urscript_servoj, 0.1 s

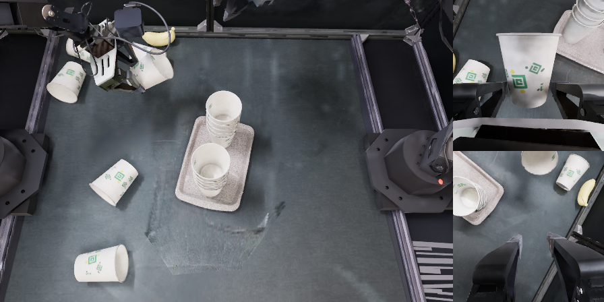R joints -33 15 -24 16 83 -62, 225 -23 283, -7 38 -92, 87 48 13, 28. L joints 42 -10 42 -32 33 55, 188 158 121, 8 -55 -83, -98 -20 4, 56. Camera -244 0 711, 40 -5 -92, -2 -100 5
servoj([-0.5708, 0.2625, -0.4244, 0.2799, 1.4555, -1.0798]) # right
rq_move(140) # right
servoj([0.7248, -0.1832, 0.7320, -0.5656, 0.5789, 0.9614]) # left
rq_move(31) # left

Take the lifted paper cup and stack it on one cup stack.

servoj([-0.6451, 0.2859, -0.4441, 0.4207, 1.4015, -1.1375]) # right
rq_move(137) # right
servoj([0.7462, -0.1477, 0.6745, -0.7911, 0.5458, 1.1850]) # left
rq_move(72) # left
